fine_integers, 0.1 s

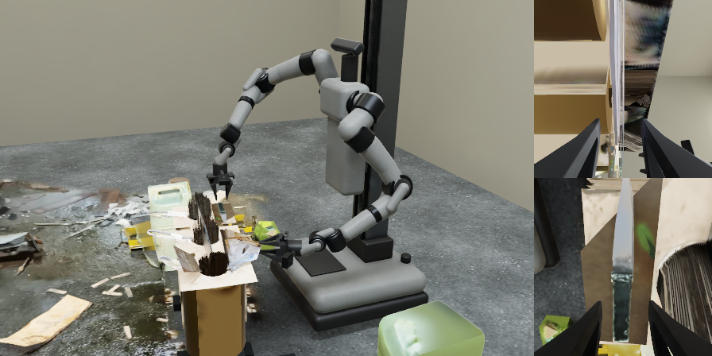R 420 -178 71, 2 11 -99, 99 -12 0, 38. L 374 158 8, 91 -42 0, 0 -1 100, 34. Camera 925 1694 854, -33 -88 -34, -94 35 0
42007,-17812,7063,-22926,-20326,-1357,3753,37372,15844,835,13861,8834,8918,3370

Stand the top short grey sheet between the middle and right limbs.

41924,-18206,7772,-23161,-20158,-1180,3832,37385,15866,857,13840,8848,8914,3311
